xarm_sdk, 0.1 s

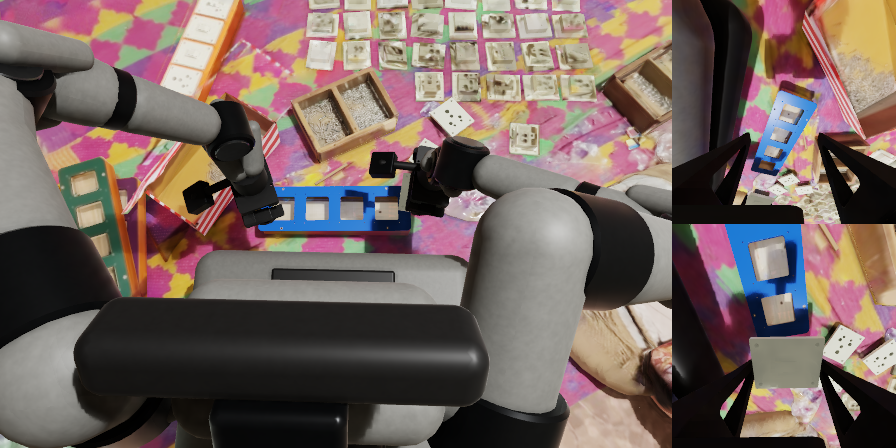R 321 -158 125, 1 12 -99, 99 -15 0, 75. L 288 133 170, -1 0 -100, 93 37 -1, 83. Camera -10 -31 986, 30 3 -95, 2 -100 -3
right.set_servo_cartesian([320.9, -158.0, 124.8, -179.8, -6.7, 81.2])
right.set_gripper_position(704)
left.set_servo_cartesian([287.9, 133.4, 170.0, -179.4, 0.0, 111.4])
left.set_gripper_position(785)

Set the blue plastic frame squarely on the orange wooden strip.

right.set_servo_cartesian([310.9, -107.9, 127.0, -180.0, -7.6, 88.5])
right.set_gripper_position(604)
left.set_servo_cartesian([298.1, 202.7, 193.3, -180.1, 0.3, 126.9])
left.set_gripper_position(850)
